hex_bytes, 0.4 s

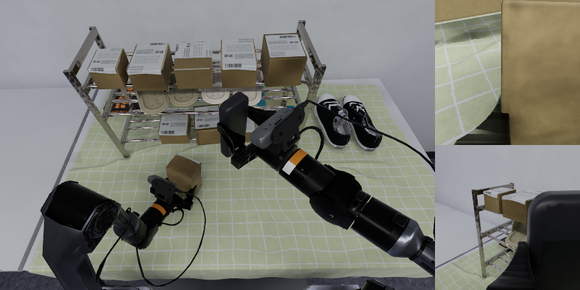R 24 343 305, -68 0 73, 73 1 68, 62. L -138 703 344, 39 39 84, 91 0 -42, 78. Camera 749, -3 82 58, 100 3 0

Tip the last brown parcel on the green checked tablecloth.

800800800800800800CA08038028047FE80C80C3CA
